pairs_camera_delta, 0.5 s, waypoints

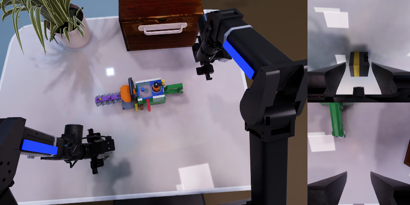R 181 -148 677, 2 20 98, -13 -97 20, 44. L -207 202 715, 41 20 89, -21 -93 30, 56. Camera 759, -2 -30 -95

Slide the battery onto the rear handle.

R: position x=+0 y=+0 z=+0 grip=-1 | L: position x=-3 y=-1 z=+3 rotation rx=+0.1 ry=-0.7 rz=+0.1 grip=+1
